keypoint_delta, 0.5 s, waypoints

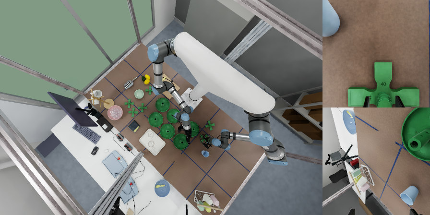R 312 1193 -157, 26 51 -82, 39 72 57, 88. L 585 1469 -168, 0 100 0, -72 1 69, 46. Camera 1503, 0 98 17, 100 0 0

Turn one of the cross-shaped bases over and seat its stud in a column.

R500501500500499501500499500 L499495501532499468466500532
